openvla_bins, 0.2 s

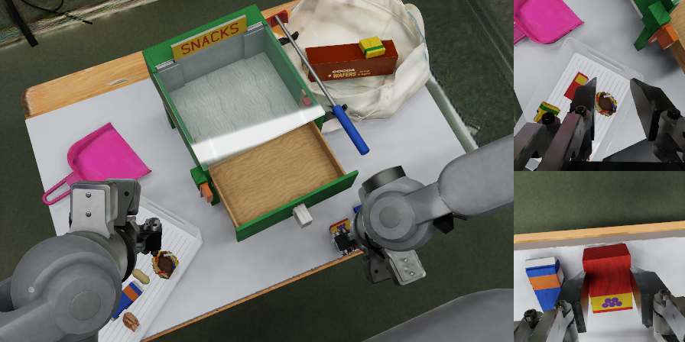R 166 126 986, -7 23 97, -91 38 -15, 36. L -165 73 791, 3 -13 99, 100 4 -2, 30. Camera 979, 0 -39 -92

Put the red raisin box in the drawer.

129 118 104 128 128 128 65 128 128 128 128 128 128 90
